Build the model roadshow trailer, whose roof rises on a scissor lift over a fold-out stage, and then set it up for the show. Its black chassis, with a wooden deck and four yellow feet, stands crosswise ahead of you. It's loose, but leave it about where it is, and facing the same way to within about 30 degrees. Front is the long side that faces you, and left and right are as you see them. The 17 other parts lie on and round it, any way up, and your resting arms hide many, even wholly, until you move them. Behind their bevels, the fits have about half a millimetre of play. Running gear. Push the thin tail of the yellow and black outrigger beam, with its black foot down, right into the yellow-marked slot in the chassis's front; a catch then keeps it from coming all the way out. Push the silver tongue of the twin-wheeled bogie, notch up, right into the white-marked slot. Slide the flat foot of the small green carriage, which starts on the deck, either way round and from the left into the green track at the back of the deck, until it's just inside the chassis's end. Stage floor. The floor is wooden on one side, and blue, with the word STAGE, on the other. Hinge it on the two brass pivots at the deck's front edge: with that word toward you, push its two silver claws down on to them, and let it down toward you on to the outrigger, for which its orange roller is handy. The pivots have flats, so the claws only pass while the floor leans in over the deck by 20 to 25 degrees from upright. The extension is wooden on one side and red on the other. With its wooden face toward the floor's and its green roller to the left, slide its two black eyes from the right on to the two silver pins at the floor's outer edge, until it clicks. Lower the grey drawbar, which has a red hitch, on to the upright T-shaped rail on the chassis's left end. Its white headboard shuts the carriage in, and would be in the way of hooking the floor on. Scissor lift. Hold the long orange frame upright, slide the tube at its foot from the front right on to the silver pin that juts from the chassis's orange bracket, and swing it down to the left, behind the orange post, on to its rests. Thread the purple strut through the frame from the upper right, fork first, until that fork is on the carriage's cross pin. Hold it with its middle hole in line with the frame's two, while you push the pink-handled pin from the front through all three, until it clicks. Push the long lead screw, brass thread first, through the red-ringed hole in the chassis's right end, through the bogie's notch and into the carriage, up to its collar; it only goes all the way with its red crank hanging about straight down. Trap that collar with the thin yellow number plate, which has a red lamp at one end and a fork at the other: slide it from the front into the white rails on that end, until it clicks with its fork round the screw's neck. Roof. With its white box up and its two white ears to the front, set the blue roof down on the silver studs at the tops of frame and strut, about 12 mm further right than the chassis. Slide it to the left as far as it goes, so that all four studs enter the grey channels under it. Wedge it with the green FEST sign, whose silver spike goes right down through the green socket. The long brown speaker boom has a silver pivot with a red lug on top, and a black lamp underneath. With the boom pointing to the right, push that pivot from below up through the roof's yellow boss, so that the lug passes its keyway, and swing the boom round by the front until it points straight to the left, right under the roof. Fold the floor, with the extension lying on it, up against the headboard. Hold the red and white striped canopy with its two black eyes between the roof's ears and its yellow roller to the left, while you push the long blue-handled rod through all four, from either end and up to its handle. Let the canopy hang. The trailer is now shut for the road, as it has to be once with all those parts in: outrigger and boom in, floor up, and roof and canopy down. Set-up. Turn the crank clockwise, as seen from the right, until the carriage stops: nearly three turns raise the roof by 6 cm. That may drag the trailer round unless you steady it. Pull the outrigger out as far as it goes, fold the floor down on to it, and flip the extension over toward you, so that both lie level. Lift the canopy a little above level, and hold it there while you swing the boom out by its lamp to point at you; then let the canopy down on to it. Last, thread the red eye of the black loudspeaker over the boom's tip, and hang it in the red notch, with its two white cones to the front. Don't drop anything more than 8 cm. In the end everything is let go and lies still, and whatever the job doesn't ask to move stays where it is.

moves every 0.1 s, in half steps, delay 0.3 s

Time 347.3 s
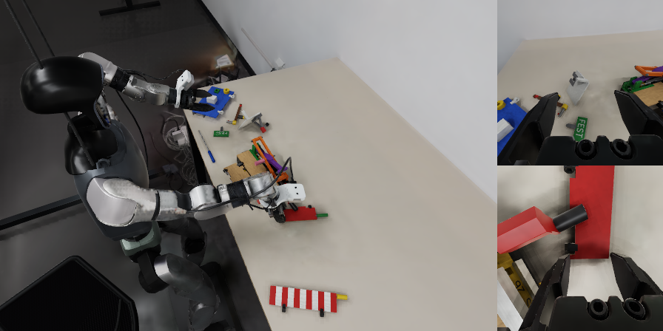C550 R527698365534594503509499400043e477648344 L474657448593533519520501402064e393619437

R503502464
R505500454
R504500465
R503478473
R502454479
R506456485
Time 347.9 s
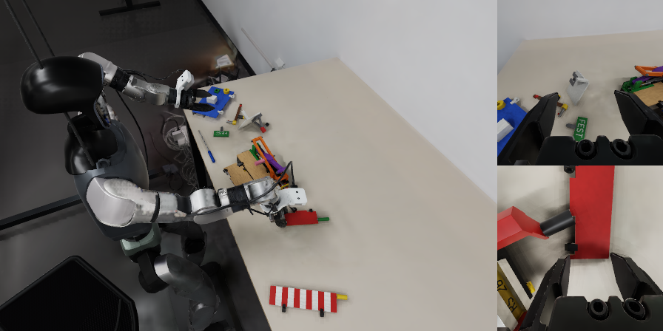C550 R528698360534594503510500400043e478648342 L474657448593533519520501402064e393619437

R512466497504502495490
R515476505503502493490
R515478506504502491490
R517478507506502492490
R515480506505502493490
